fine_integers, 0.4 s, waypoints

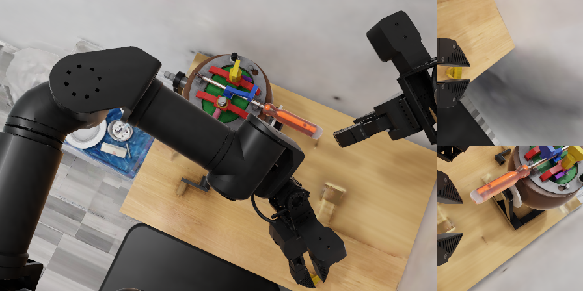R 467 -142 237, -7 24 -97, 82 -55 -19, 43. L 215 -213 80, -39 -58 -71, -83 56 -1, 19. Camera 211 -4 884, 21 9 -97, 42 -91 0
46731,-14161,23718,-25625,-13432,-735,4328,21528,-21320,7953,11296,-21406,4733,1861

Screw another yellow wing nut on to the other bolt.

46713,-14138,23708,-25617,-13440,-728,4360,21234,-22233,6837,11262,-21278,4743,1932
